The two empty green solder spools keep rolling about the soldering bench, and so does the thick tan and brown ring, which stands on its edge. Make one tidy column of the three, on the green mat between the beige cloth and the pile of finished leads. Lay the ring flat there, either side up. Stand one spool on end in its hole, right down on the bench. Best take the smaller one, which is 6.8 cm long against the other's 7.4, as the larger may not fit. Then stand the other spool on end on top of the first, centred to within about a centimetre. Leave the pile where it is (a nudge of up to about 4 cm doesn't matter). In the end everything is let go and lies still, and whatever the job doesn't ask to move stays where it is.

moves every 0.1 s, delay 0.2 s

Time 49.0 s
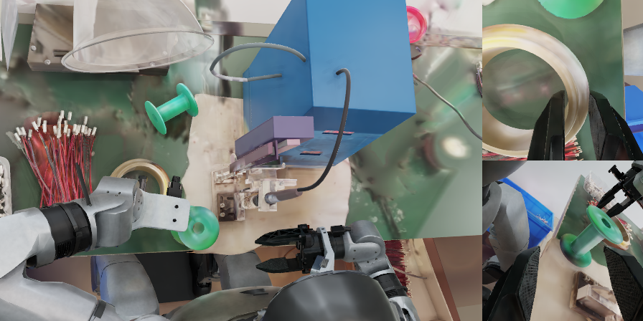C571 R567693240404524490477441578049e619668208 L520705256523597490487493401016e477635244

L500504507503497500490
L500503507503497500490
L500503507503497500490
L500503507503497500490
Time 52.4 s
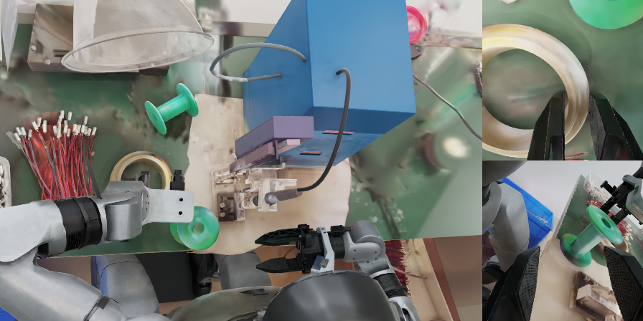C571 R567693240404524490477441578049e619668208 L523710260523597499498500400016e479640247

L500500499500500500515
hold
hold
hold
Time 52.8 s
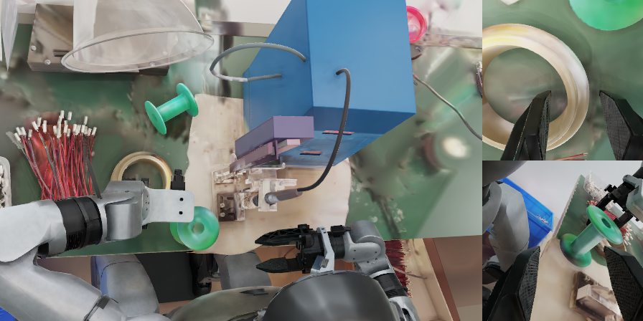C571 R567693240404524490477441578049e619668208 L523710260523597499498500400037e479640247

hold
L497489502
L494477504500499499500
L494475510500496494507
L497480514500493489507
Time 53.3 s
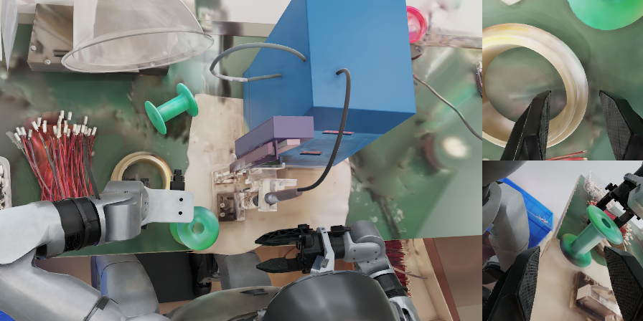C571 R567693240404524490477441578049e619668208 L522708261523597500498500400037e478639246

L500489518500492486511
L500494521502492487508
L501497521502493488500
L500497519503494491500
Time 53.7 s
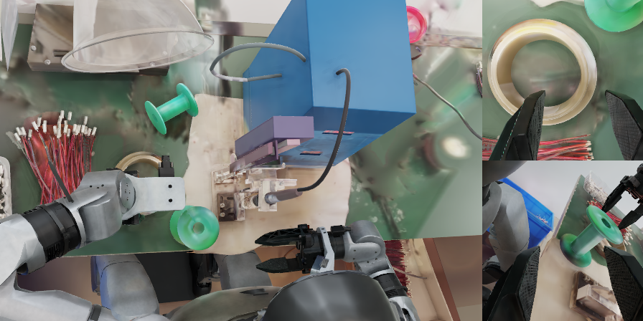C571 R567693240404524490477441578049e619668208 L521702264535594501507499400049e475635240

L500498519502494490508
L500498519502492489508
L500498521502491487500
L500497516502493491500
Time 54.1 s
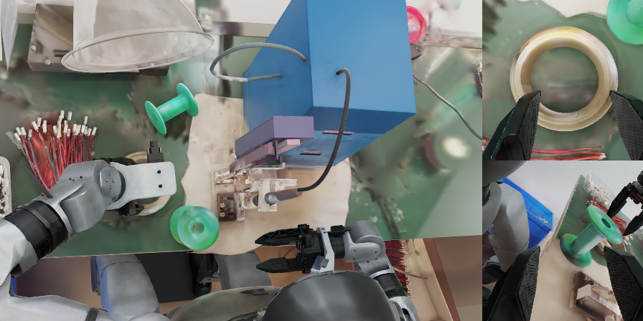C571 R567693240404524490477441578049e619668208 L521702269546589506513500401056e474636238

L500497517502493489507
L500497518502491487507
L500498519502491487500
L502497520502491486508
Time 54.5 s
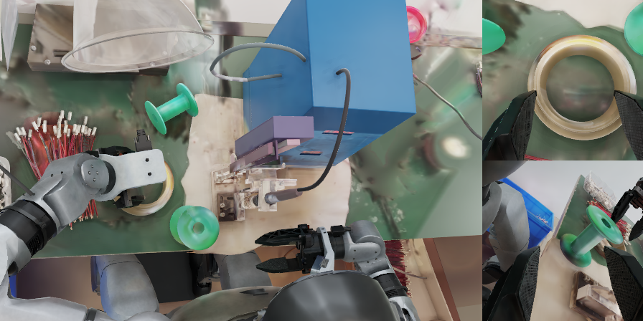C571 R567693240404524490477441578049e619668208 L521702274556582511522499402063e473638237

L502497521502490485507
L500497520502491486500
L500496521502491486506e501515498
L500496521502491487506e501516498
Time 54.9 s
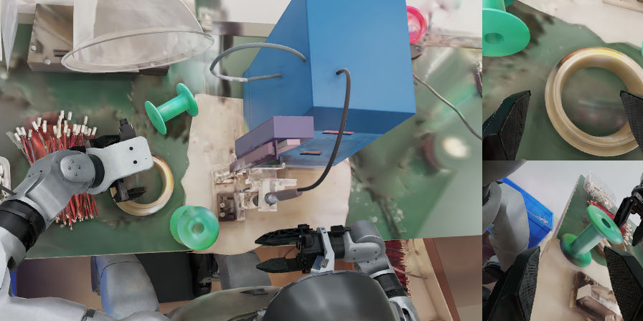C571 R567693240404524490477441578049e619668208 L521703279566572518531496405072e473641237

L499495522503490487500
L499493519504493491500
L498494517503494492500
L498496515502494492500
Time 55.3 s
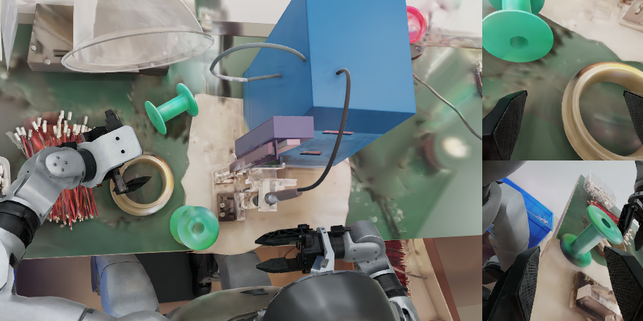C571 R567693240404524490477441578049e619668208 L521704283574562526539492408077e474647236

L499497515501494491500
L498497515501494492500
L497497514502494493500
L497497511502495494500
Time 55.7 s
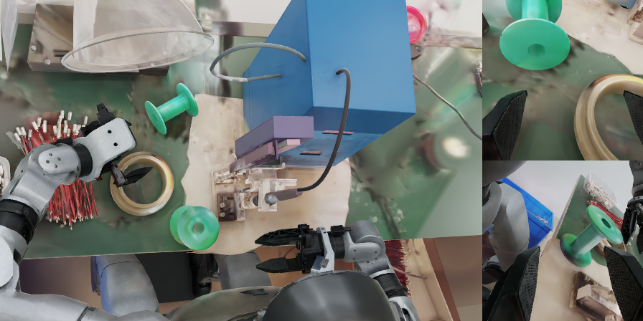C571 R567693240404524490477441578049e619668208 L522703287578555531543489410077e475650237

L497497511501495495505
L498497511501495495505
L498497510501495495500
L497498509501496495500
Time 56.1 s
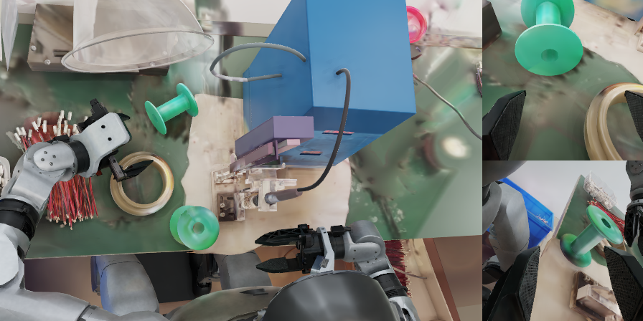C571 R567693240404524490477441578049e619668208 L521703290580549535546487412080e476652237

L498497509501496496500
L498498509501496496500
L497497508501496496500
L497498508501497496500
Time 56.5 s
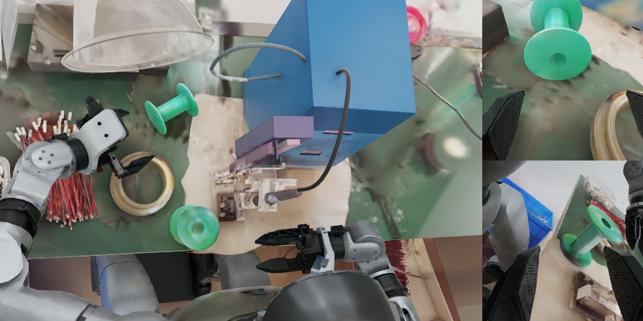C571 R567693240404524490477441578049e619668208 L521703292581545538549485414081e477654238

L497497509501497496500
L498498508501497497500
L497498508501496497500
L497498507501496497500
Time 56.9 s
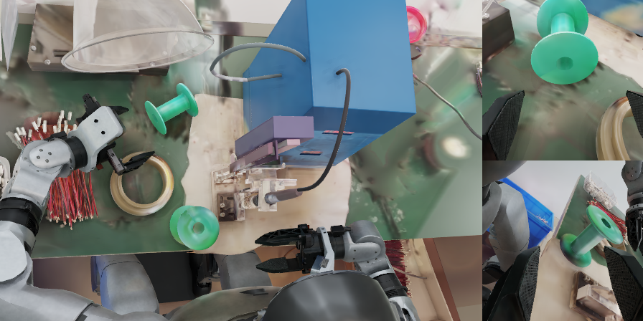C571 R567693240404524490477441578049e619668208 L521703293582542540550483415081e478656238

L498498508501496496500
L498498508501497496500
L497498507501497497500
L497498505
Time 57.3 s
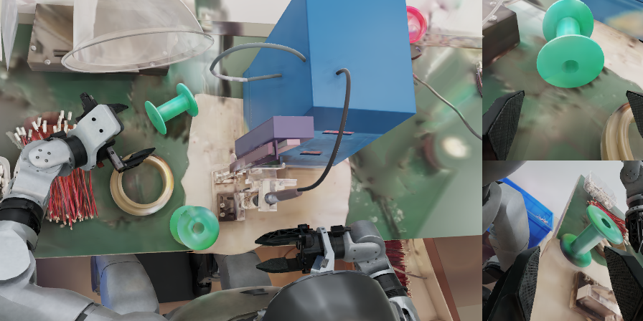C571 R567693240404524490477441578049e619668208 L521703295582539542551482416081e479657238

L497498504
L497498504
L497498504
L499498502
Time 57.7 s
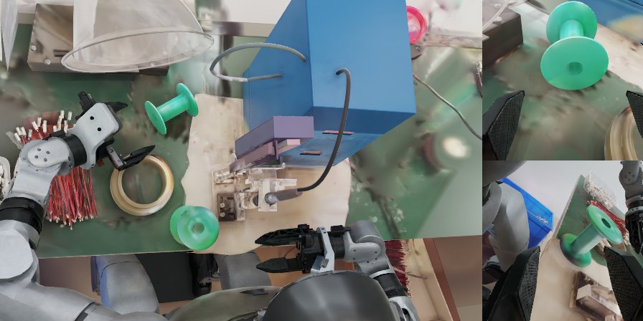C571 R567693240404524490477441578049e619668208 L521703295582537543552482417081e479658238

L500498502
L500499501
hold
L505501503
L511502505501500499500
L515503505
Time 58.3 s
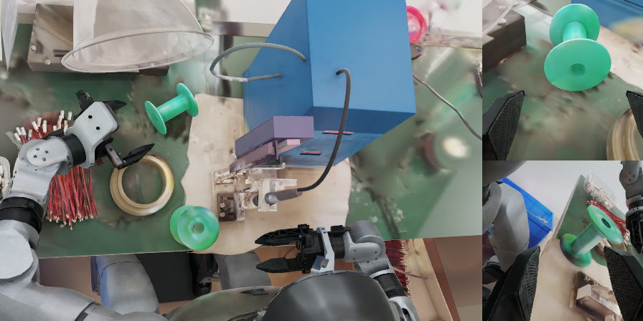C571 R567693240404524490477441578049e619668208 L521703296582537545553482417081e479658239

L515505504501500499500
L511504503
L511506503
L513506504
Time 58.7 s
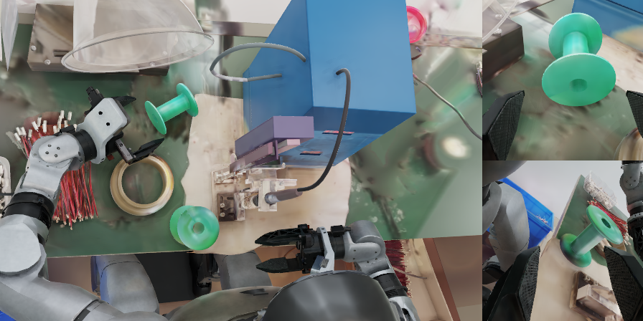C571 R567693240404524490477441578049e619668208 L525703299582534546554481418081e482660240

L515507504
L513507503
L510507502
L506506501500502501460
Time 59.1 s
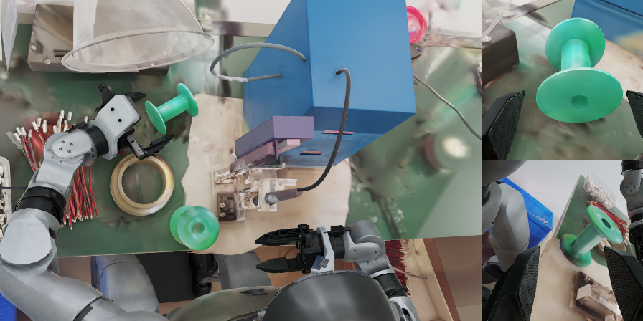C571 R567693240404524490477441578049e619668208 L529704301582533547554482418081e484662242

L503505499500502501460
L501503498500502501460
L502502497500502501460
L502502497500501501460
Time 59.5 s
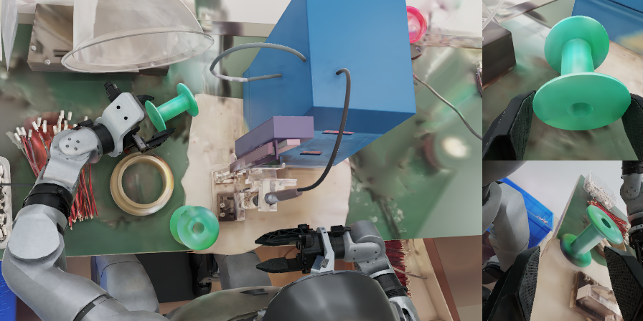C571 R567693240404524490477441578049e619668208 L531706302582533546554481418063e486663243

L502502497500501501460
L500491493500502502490
L498480489499503503490
L498475484500507507490
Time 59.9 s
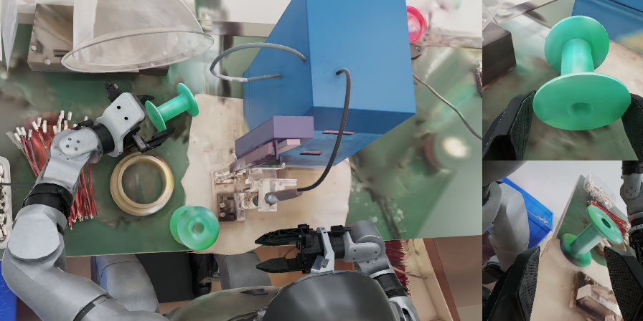C571 R567693240404524490477441578049e619668208 L531705302582533546553482417063e485662243

L502476481501511510490
L501482478501514514490
L499486478501515516490
L499488477501515517490
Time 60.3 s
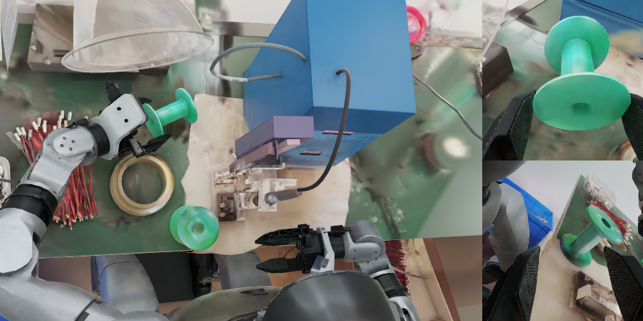C571 R567693240404524490477441578049e619668208 L529697297582542540548488413063e479653241

L497489478501515517490e492480494
L496490479502515517490e494483495
L497490483503515517490
L496491486504515518490
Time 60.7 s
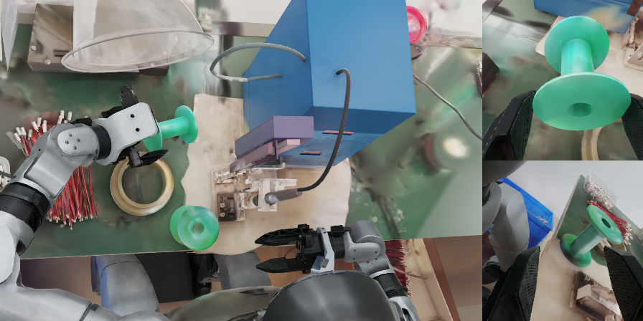C571 R567693240404524490477441578049e619668208 L527693290577558526534497406063e475644240

L496494487504515518490
L494497487503515518490
L493498488503514518490
L492498489503514518490
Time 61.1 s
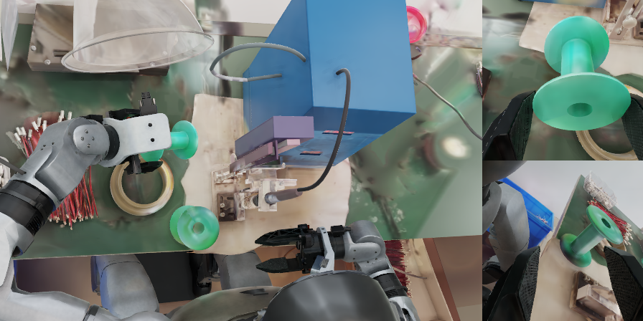C571 R567693240404524490477441578049e619668208 L526690286567572515516506402063e475639240

L492498489504513517490
L494499493503509512490
L495499493502509512490
L495499494502509512490
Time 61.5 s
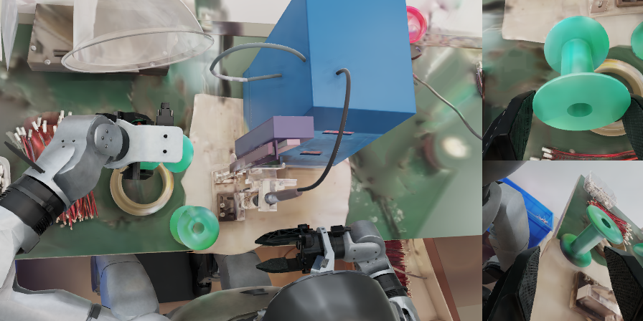C571 R567693240404524490477441578049e619668208 L524688282554584508498510401063e475635241

L497498494503509512490
L496500494503510512490
L497500494502510512490
L496501496502509512490
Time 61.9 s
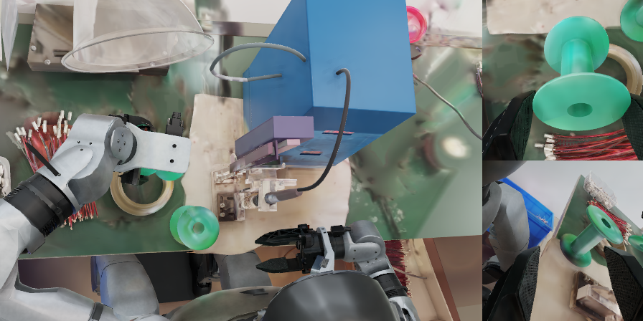C571 R567693240404524490477441578049e619668208 L523688279542591504487511401063e476633242

L496502496502509511490
L496502496502509511490
L497501497502508511490
L498501498502506509490e504503505
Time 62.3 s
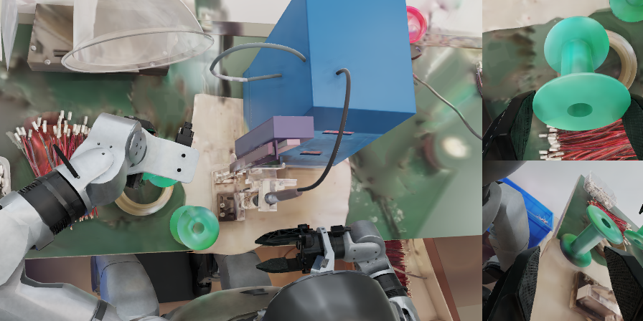C571 R567693240404524490477441578049e619668208 L522688278530595501474509404063e478632245

L497501498502506508490e503504505
L498500499503507508490
L498498500504508509490
L498500499503508509490
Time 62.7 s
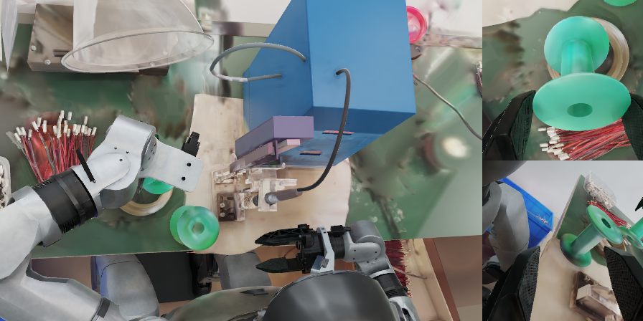C571 R567693240404524490477441578049e619668208 L521689276519598499466506406063e479632247

L497501498502507509490
L497501498502507510490
L497501498502507510490
L497501499502506508490
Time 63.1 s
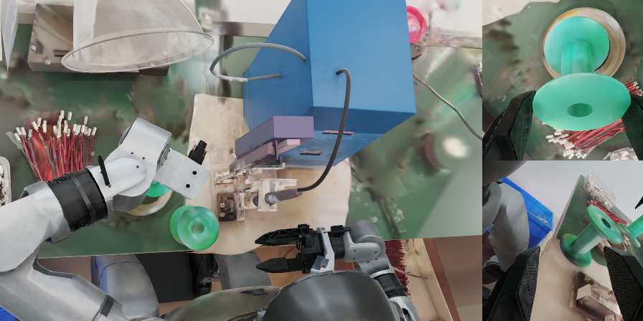C571 R567693240404524490477441578049e619668208 L520689275509600500457504410063e481631249

L498501499502505506490
L498500500502505506490
L500500500502504504490
L500500501501502502490
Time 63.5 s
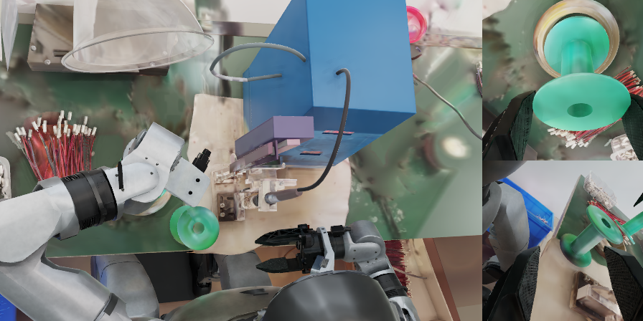C571 R567693240404524490477441578049e619668208 L520689274500600500451500413063e483630251

hold
hold
L501499502
hold
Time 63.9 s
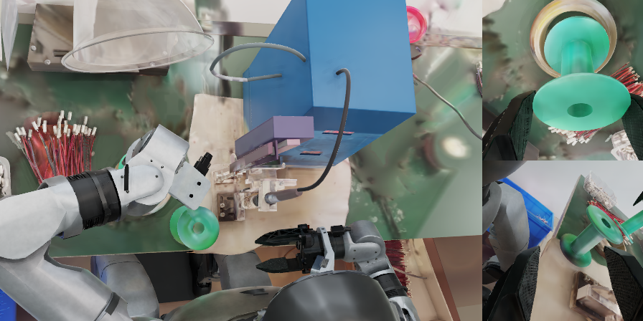C571 R567693240404524490477441578049e619668208 L519689274497600500449499414063e483630251

L500499502
hold
hold
hold
L500501501
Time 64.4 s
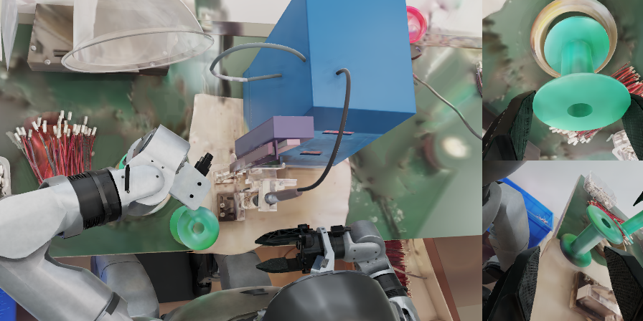C571 R567693240404524490477441578049e619668208 L520689274497600501448499415063e483630251

L500502500
L500504500501500499490
L500505499
L500506498
L500506498500499499490
L499506497
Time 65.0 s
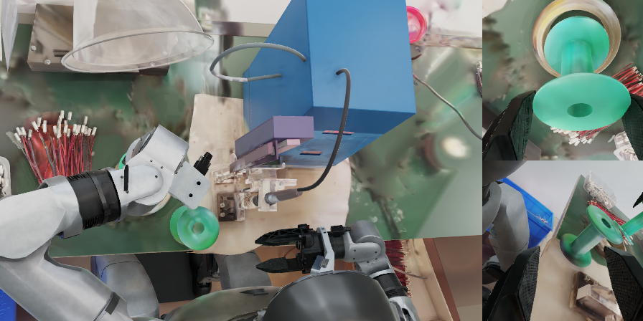C571 R567693240404524490477441578049e619668208 L520690274498600502448500414063e483631251

L499506497
L499506498500500499490
L499506498
L500506497
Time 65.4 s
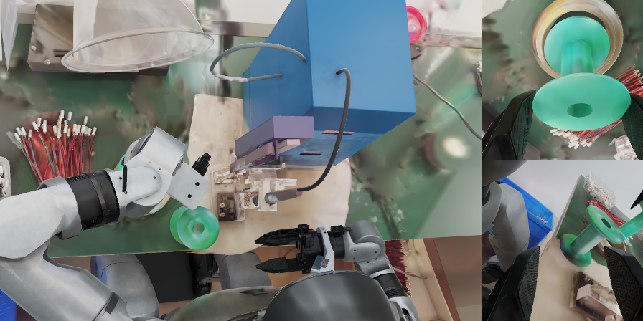C571 R567693240404524490477441578049e619668208 L520691274498600502449501414063e483631251

L500506497500500499490
L500506497
L498505498
L497504499
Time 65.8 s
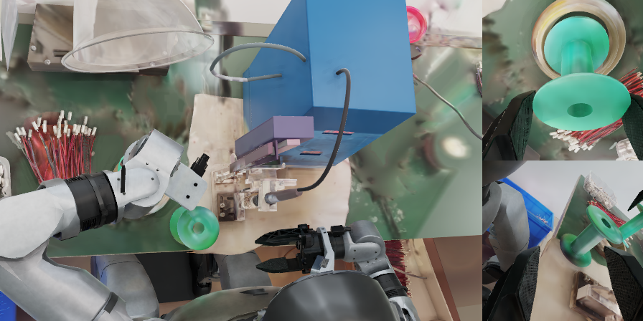C571 R567693240404524490477441578049e619668208 L520692274500600503449503414063e483632251

L496503500500500501490
L496503500
L495503501500500502490
L495503501
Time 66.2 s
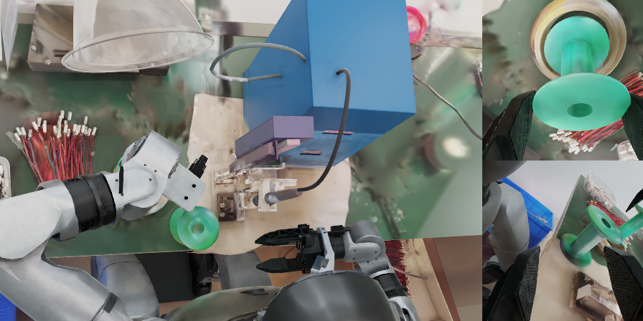C571 R567693240404524490477441578049e619668208 L519693274500600504449503414063e482633251

L495503501500500502490
L498502500502500503490
L500502499503499506490
L501502498504499507490
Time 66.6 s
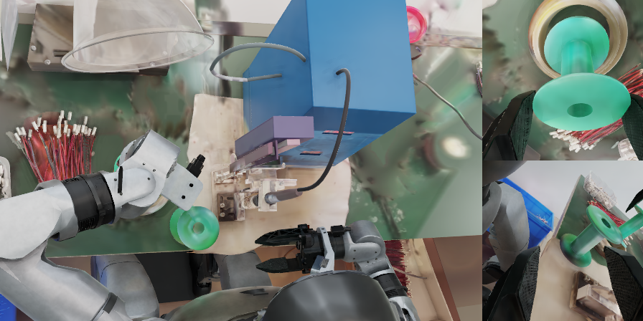C571 R567693240404524490477441578049e619668208 L518694275498600504448502415063e483633251

L502502497504500507490
L500503496504500507490
L501502496504500507490
L500503496503500506490
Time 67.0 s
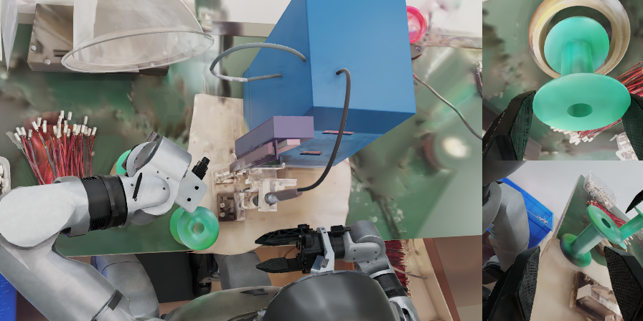C571 R567693240404524490477441578049e619668208 L519694275491599509449503414063e485633253

L500503497503499506490
L500504497503499505490
L500504497503500505490
L500504497502500505490
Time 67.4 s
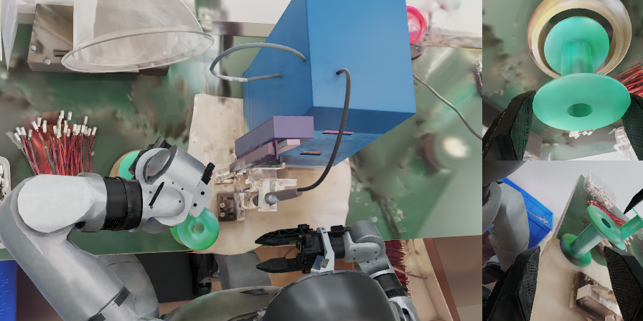C571 R567693240404524490477441578049e619668208 L520695274484598513448503414063e489633257

L500504498502500505490
L500504498502500505490
L499503498503500505490
L500503497503500505490
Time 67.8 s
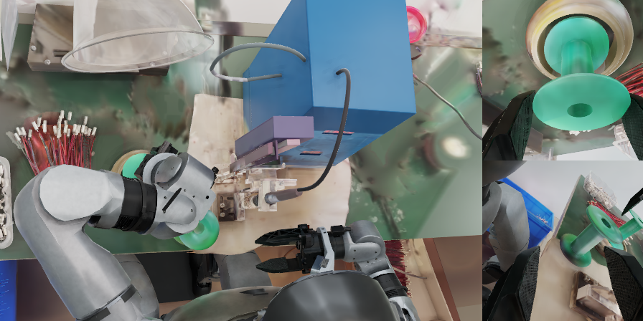C571 R567693240404524490477441578049e619668208 L521696274479596515448502414063e493634259

L499502497502500504490
L499503498
L498504498
L500505498
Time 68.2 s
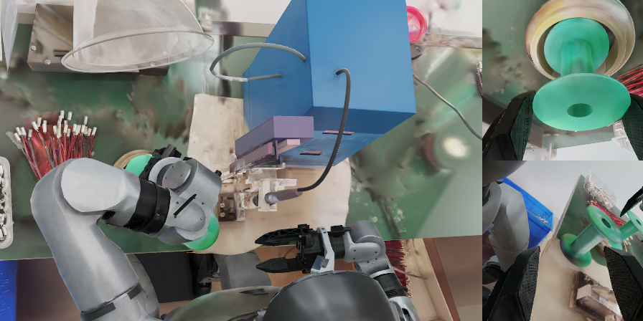C571 R567693240404524490477441578049e619668208 L521697273474595518448502414063e497635261

L499506498
L499506498
L499506498
L499506498
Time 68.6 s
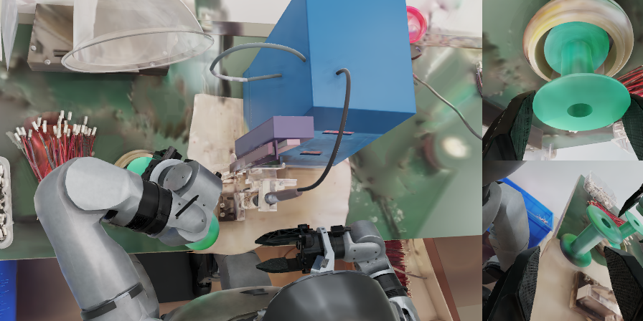C571 R567693240404524490477441578049e619668208 L521698273474595518448502415063e498636261

L500506498
L499505498
L499505498
L498505498
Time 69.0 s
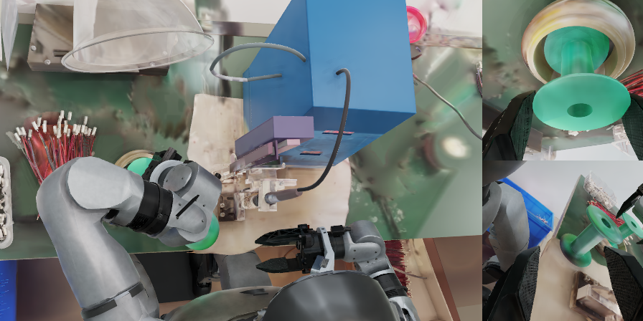C571 R567693240404524490477441578049e619668208 L522699273474595518448502415063e498637262

L498505498
L499505498
L499506498
L499505499
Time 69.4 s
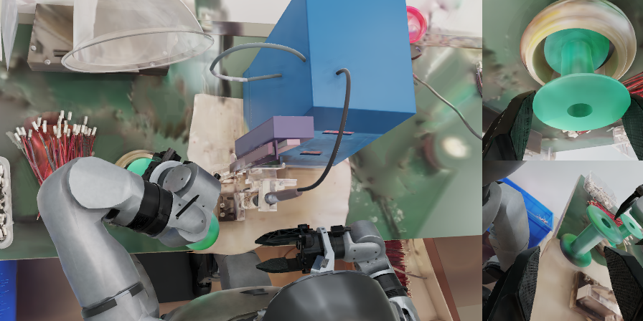C571 R567693240404524490477441578049e619668208 L522700273474595518448502415063e498638262

L498505499
L498505499
L499505498
L499503498
